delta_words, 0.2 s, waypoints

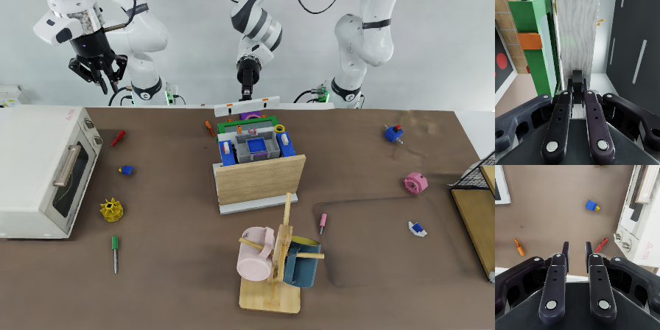R -341 538 622, 0 100 0, -99 0 -14, 22. L 11 661 715, -5 -2 -100, 0 -100 2, 13. Camera 884, 2 81 58, 100 -2 0

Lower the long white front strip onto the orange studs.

R right 0 open 1 L left 2 down 9 near 1 tipaway 1 close 12
